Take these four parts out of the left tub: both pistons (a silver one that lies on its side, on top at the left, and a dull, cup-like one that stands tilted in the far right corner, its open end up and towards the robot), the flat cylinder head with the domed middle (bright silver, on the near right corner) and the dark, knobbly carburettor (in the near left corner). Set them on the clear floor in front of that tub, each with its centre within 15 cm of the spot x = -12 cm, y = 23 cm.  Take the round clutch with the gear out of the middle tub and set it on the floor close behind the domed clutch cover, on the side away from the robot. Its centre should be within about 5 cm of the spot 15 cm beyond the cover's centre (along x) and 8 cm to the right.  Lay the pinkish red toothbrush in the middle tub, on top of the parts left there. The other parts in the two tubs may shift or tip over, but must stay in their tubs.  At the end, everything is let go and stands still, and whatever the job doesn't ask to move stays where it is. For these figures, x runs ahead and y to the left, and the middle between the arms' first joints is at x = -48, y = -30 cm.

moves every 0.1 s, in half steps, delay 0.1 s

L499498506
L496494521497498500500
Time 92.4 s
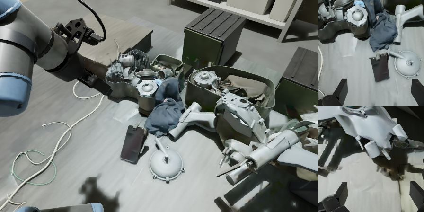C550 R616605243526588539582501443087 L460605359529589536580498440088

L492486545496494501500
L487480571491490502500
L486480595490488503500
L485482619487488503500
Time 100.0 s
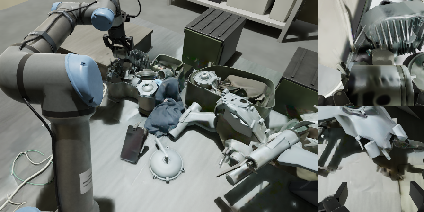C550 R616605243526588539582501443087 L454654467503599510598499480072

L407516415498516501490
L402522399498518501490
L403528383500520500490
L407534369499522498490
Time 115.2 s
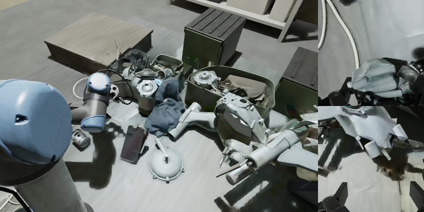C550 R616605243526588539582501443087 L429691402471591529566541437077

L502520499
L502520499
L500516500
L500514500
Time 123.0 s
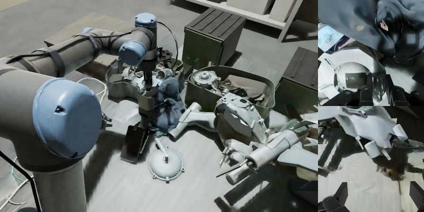C550 R616605243526588539582501443087 L490662417500600500513500401020

L501464502
L500464503
L500474503
L500484500
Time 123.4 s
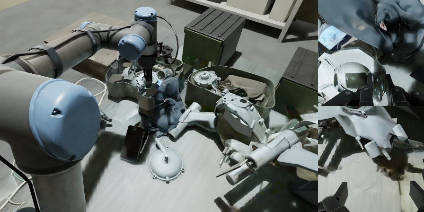C550 R616605243526588539582501443087 L490657417500600500513500401020

L501492502
L501494502
L501494502
L500494500
L500496500
L500496500
hold
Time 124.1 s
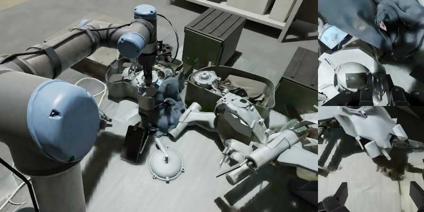C550 R616605243526588539582501443087 L490656417500600500513500401020

hold
L495502497500496500490
L480508485500490500490
L458516467500478500490
L435528447499466498490
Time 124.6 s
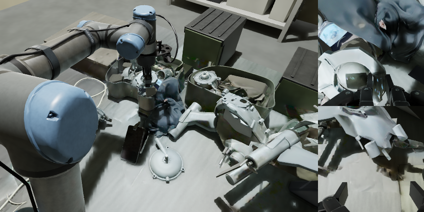C550 R616605243526588539582501443087 L489657416500600500517500402020

L420536428499456498490
L411546410499450498490
L406554393500444500490
L405564379500440500490
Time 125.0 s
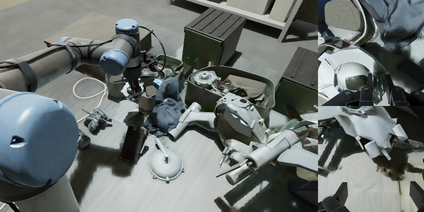C550 R616605243526588539582501443087 L475663402500600500543500410020

L409572368500438500490
L415576363500440500490
L425578363502442499490
L436576367502446499490
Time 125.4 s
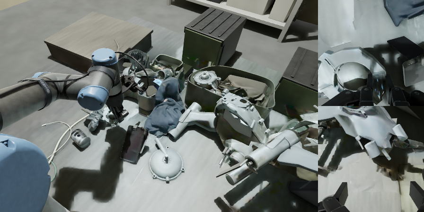C550 R616605243526588539582501443087 L459676379501600500574500432020

L450570379499452498490
L462562397499460498490
L474548421499468498490
L485532448500480500490
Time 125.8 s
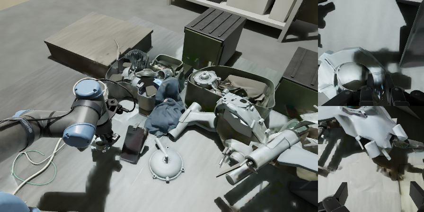C550 R616605243526588539582501443087 L450688358501600501590499456020

L494514477500490500490
L497506492
hold
hold
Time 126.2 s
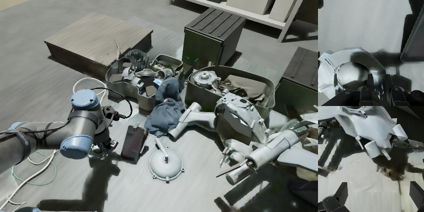C550 R616605243526588539582501443087 L448690353501600501593499463020

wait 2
L500512500
L500522500
L502530499
L500528497
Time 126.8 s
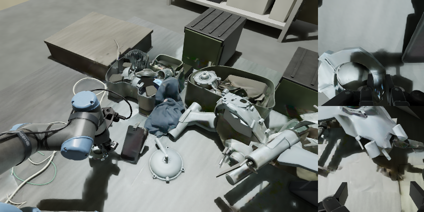C550 R616605243526588539582501443087 L448693353501600501593499463020

L502518499
L500516500
L500514500
L502516499
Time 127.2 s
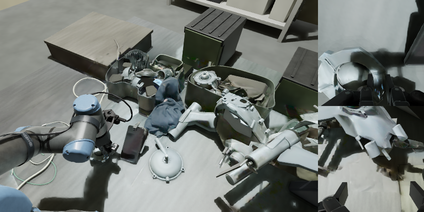C550 R616605243526588539582501443087 L448696353501600501593499463020

L500512497
L502508499500500500516
L499504498500500500516
L500500500500500500516
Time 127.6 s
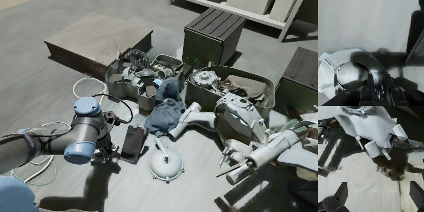C550 R616605243526588539582501443087 L448698353501600501593499463024

L499498498498500501508
L502486499
L500476500
L501470502500500500537
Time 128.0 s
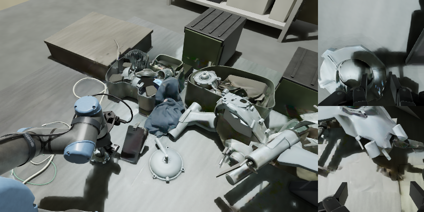C550 R616605243526588539582501443087 L448697353501600501593499463036

L500474500500500500537
L500474500500500500536
L500476500500500500523
L500484503500500500511
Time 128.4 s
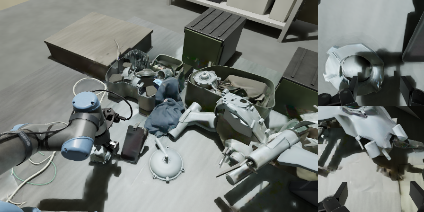C550 R616605243526588539582501443087 L448692353501600501593499463067

L498494501
L500498500
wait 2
L501498504
L505492516499502498500
L509484534
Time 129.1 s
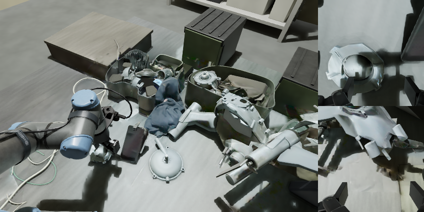C550 R616605243526588539582501443087 L448690354501600501593499463072

L515474552498502494500
L520466568498502494500
L526460584497502492500
L530456599497504492500
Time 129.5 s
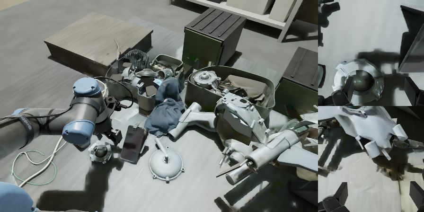C550 R616605243526588539582501443087 L451685363504600500592496462072

L534452611495504491500
L539450620495504491500
L543450629494504489500
L550452634494504489500
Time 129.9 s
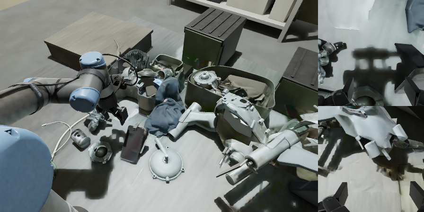C550 R616605243526588539582501443087 L457676384509600497591490460072

L553454639493506488500
L556458639493506488500
L559464639493506488500
L562470637493504488500
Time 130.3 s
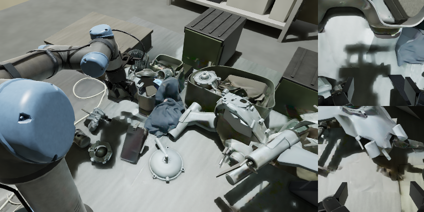C550 R616605243526588539582501443087 L467668409517598493589482457072

L564476633493504488500
L565480627493504488500
L566488619493504488500
L567494610493504488500
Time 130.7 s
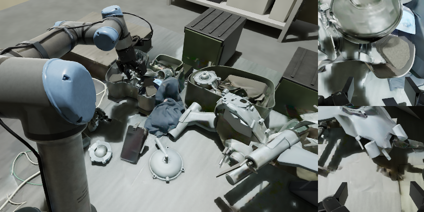C550 R616605243526588539582501443087 L478663433524596488586473456072

L565500602493504488500
L563504590493504488500
L560510580493504488500
L558514567494504489500
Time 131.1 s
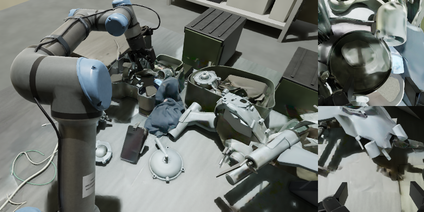C550 R616605243526588539582501443087 L490663452531594484582465456072

L553518558494504489500
L550520547494502492500
L545520538494502492500
L541518529495502494500
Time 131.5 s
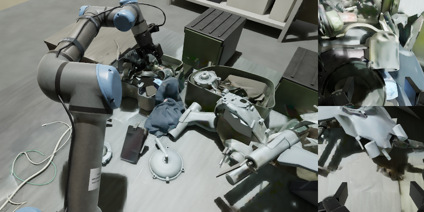C550 R616605243526588539582501443087 L499665462537591480579458456072

L533518522495502494500
L526516517496502495500
L519512511
L512508506
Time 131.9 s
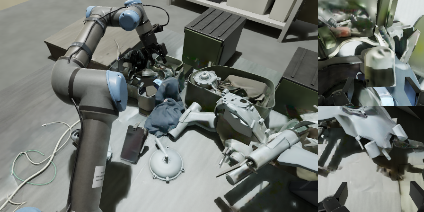C550 R616605243526588539582501443087 L504668466539589477577454456072

L506506501
L504504499
L503504498
hold
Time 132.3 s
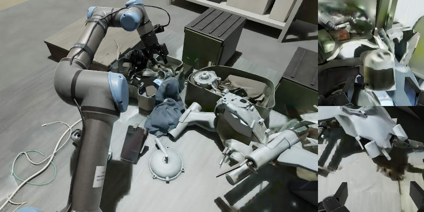C550 R616605243526588539582501443087 L505668467540589477577454456072

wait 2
L504506499499498498500
L507512499
L510516500499494498500
L508512501
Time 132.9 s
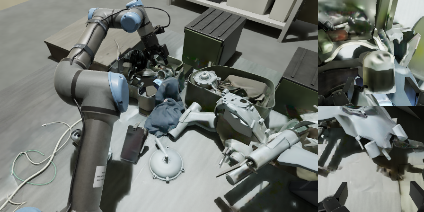C550 R616605243526588539582501443087 L506670467540588477577453457072

L510516497
L512516496
L512522493
L511520494
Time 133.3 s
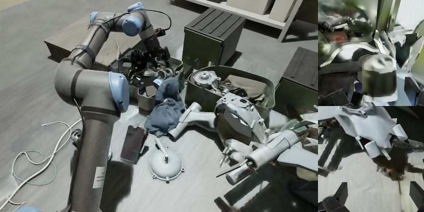C550 R616605243526588539582501443087 L508674466541588477578453458072

L511520494
L512520493
L512520493
L512520493
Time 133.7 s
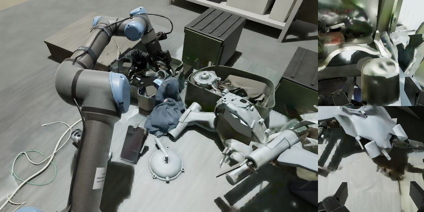C550 R616605243526588539582501443087 L510678465541588477578453458072

L511522494
L512522493
L509518495
L509512495
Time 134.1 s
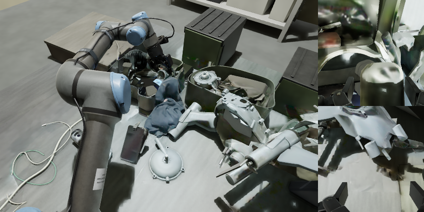C550 R616605243526588539582501443087 L512683464541588477578453458072

L506506498
L505508496
L502502499501500502460
L502500499500500500460
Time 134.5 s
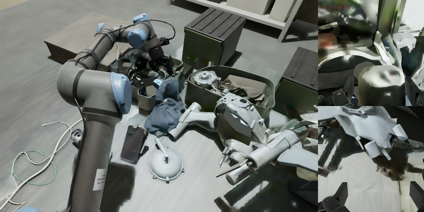C550 R616605243526588539582501443087 L513685463541588477578453458072

L500496500500500500460
L498498501500498500460
L497500502500500500460
L498500501500500500460
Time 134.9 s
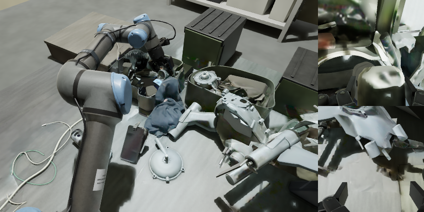C550 R616605243526588539582501443087 L514685463541588478578453458066

hold
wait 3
L501496502
L502490503
L506482508
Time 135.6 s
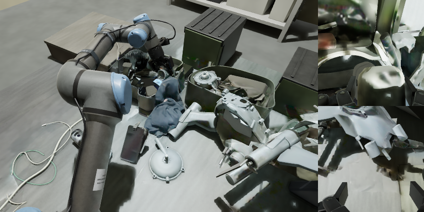C550 R616605243526588539582501443087 L514684463541588477578453458066

L509476511
L510470510
L511470507
L507472502
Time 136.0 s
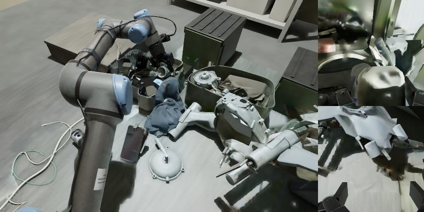C550 R616605243526588539582501443087 L515679465541588478578453458066

L506474501
L503474498
L504470499
L503474498
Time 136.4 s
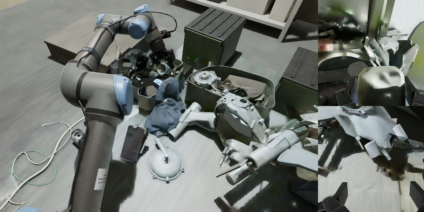C550 R616605243526588539582501443087 L515675466541588477578453459066

L504472499
L504474499
L503472500
L503476498
